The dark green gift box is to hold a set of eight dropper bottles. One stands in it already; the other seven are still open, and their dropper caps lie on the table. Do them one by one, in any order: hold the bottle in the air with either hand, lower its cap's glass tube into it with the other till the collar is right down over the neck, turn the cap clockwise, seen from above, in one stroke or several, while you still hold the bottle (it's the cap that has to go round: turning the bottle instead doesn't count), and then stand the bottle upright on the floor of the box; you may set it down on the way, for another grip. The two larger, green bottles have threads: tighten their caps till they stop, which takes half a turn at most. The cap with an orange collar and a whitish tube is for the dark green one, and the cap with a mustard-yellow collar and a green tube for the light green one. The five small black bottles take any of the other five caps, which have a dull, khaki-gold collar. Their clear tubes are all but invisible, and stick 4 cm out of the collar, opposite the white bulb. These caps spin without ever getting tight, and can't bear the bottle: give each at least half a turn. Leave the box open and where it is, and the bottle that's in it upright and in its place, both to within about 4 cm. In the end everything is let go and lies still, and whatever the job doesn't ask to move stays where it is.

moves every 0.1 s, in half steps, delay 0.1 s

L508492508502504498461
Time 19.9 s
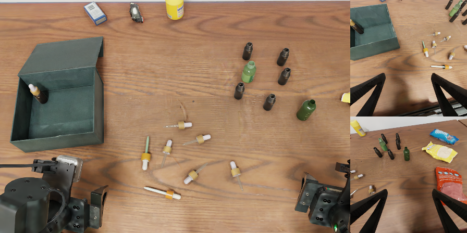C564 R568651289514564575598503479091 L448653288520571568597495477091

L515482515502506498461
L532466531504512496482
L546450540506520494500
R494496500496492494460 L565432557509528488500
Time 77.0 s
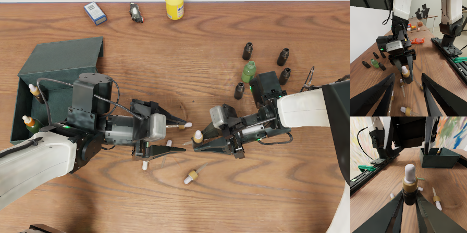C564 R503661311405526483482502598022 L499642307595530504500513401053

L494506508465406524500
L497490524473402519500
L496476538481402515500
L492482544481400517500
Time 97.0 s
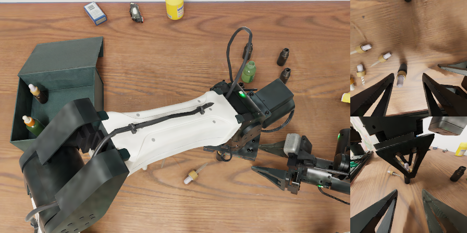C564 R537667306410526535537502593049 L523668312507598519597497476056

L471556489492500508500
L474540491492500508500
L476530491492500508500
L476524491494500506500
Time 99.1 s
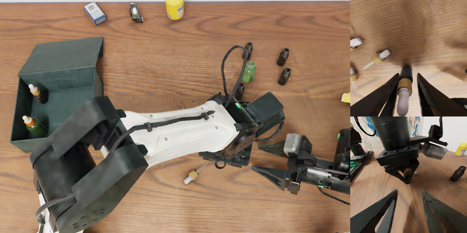C564 R537667306410526535537502593049 L520675310504599516597500475022

L502498502500500498489
L502498502500500500489
L500498502500500500489
R504500506498500498500 L502486502
R507502512498502496500 L502472502
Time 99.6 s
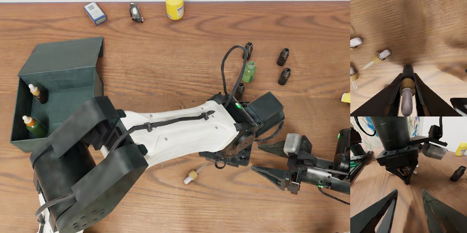C564 R537667306410526535537503593049 L520675310504599516597501475022

R513502523500504492500 L496448506
R518500533498508490500 L499422514504498494490
R524498545497510488500 L476408537508496490490
R529496555495514488500 L453396554511492485490
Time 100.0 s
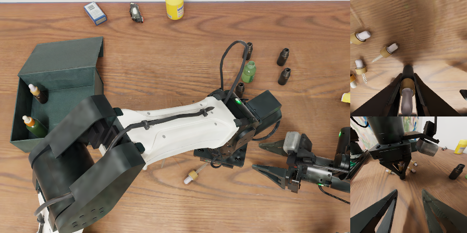C564 R538668308412529537539503592049 L515672309497599512597506476022

R535494564493518488500 L425400568511490485490
R539490570491522488500 L405412565510490490490
R544486576491526488500 L393428555506492494490
R548486580491530488500 L390436551506494496490
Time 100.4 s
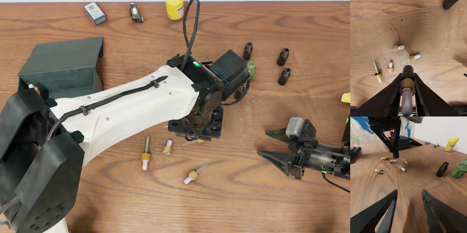C564 R543667318418535544548500588049 L498659322500599515599502486022

R552488582492532492500 L392434551506496496490
R554490583492534494500 L394434551506496496490
R554494583492536496500 L393438555506496494490
R556502581490538500500 L395440561510496494490
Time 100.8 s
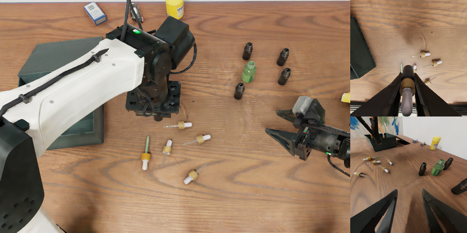C564 R550664330427538557560495580049 L478653330497599512600503495022

R556512579490540504500 L397444569512496493490
R558516579492542508500 L397450571514496493490
R560518577493542512500 L395456571514496493490
R560520573493544516500 L391466569512496495490
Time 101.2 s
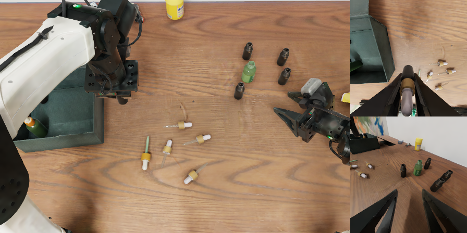C564 R557664342438535570573493568049 L457649340498599513600501504022

R559518567497542518500 L391474569508498498490
R557518563497542520500 L391484567504498498490
R549524554497536520500 L399490565506498498490
R542528550497532518500 L405490565508498498490
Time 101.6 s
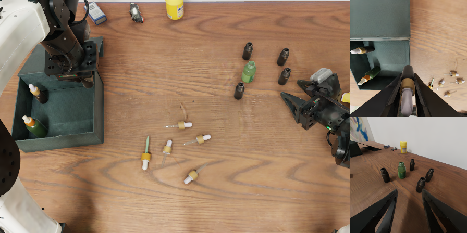C564 R564665351449527582584496554049 L436648350498599514599501511022

R528534539495522514500 L438506547506500500490
R517534529492516508500 L466522534506504500490
R513528523494510504500 L489524525506504500490
R507520522498506500500 L503522516506504498490
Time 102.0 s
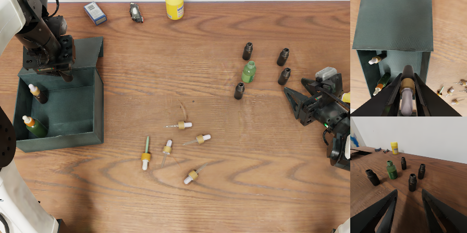C564 R567670354454527585588502547049 L427651355497599515599501512022

R505514520 L506516504
R503512516 L506510502
R503508514 L504504504
R503508514 L504502506
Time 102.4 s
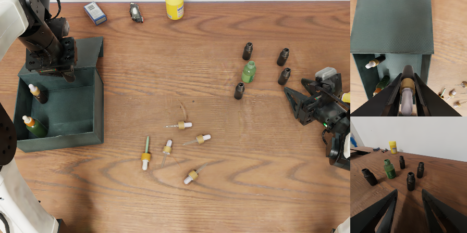C564 R567671355455527585589503546049 L427653355498599515599500512022

R503508514 L506502506
R503508514 L506502506
R502506510 L504502502
R502504506
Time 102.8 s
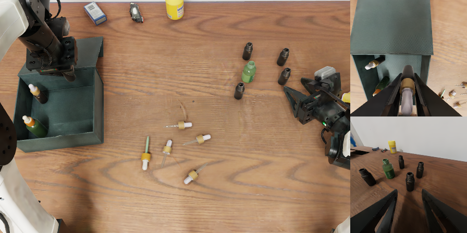C564 R567671356455527585589502546049 L427653355498599516599500511022

hold
hold
hold
hold
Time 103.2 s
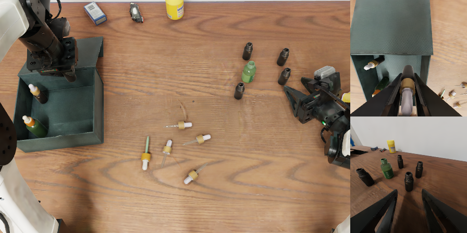C564 R568672356456527586589502545049 L428653355499599516599499511022

hold
L502514498
L504532494500500504490
L504558492
L502572492
L502574494
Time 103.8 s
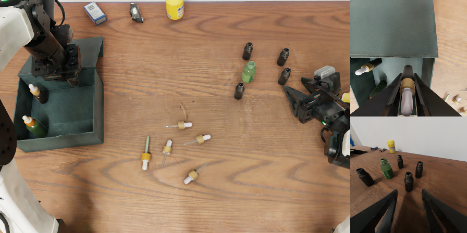C564 R568672356456527586589502545049 L428661356499598518599499511022

L504574492
L504558492
L504544494
L502532496
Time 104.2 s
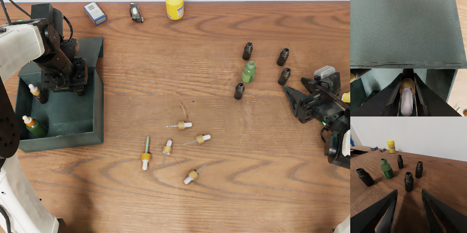C564 R568672356456527586589502545049 L428672355499599517599499511022

L502530498
L502522496
L502514496
L502510496
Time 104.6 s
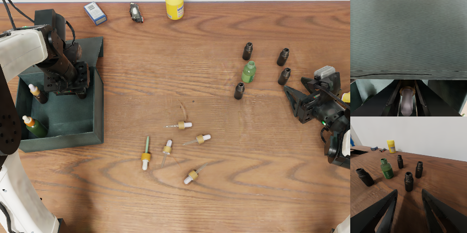C564 R568672356456527586589502545049 L428674355499598517599499511022

L502510496
L502508496496500502515
L504504496496500502515
L502488496498500502511
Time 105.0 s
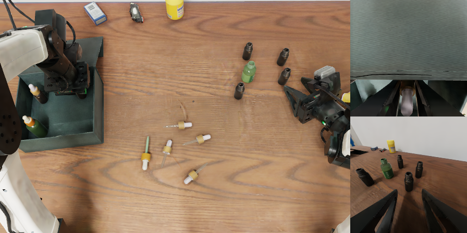C564 R568672356456527586589502545049 L428675355499599516599499511035

L500468498
L496438500
L496406508
L495368526512498503500
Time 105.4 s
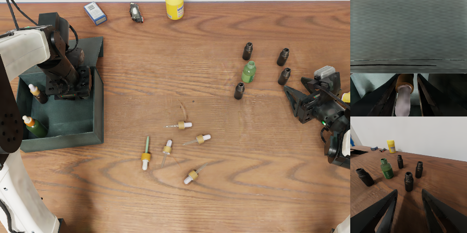C564 R568672356456527586589502545049 L429674350500600508599500510036

L494340536518498503500
L517348517528506501512
L540370492534514498512
L572408452534526492506
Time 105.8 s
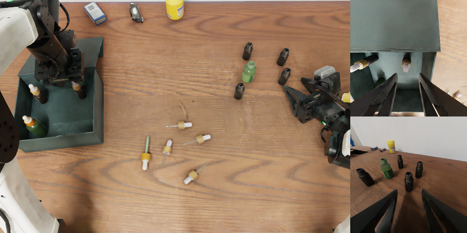C564 R568672356456527586589502545049 L431656352499599515600499508047

L591442428534536490500
L602466417533542486500
L608470413533544484500
L610476413533544482500
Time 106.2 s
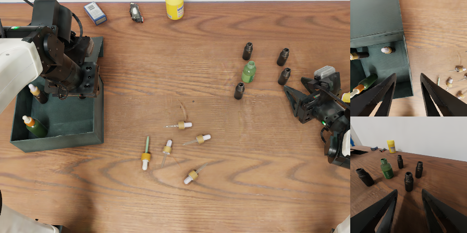C564 R568672356456527586589502545049 L447652339508595531599496488048

L610480413533544482500
L610492413531542482500
L608498413529542485500
L604508413529540485500
